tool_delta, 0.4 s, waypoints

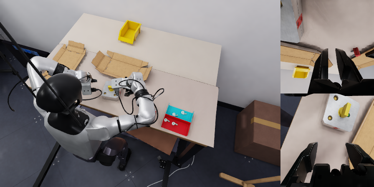R -81 819 501, -32 93 20, -8 -24 97, 56. L -291 853 581, 0 91 42, -100 2 -5, 14. Camera 937, 0 86 50, 100 0 0

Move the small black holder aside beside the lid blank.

R532520526512482435501 L462598526482526463501
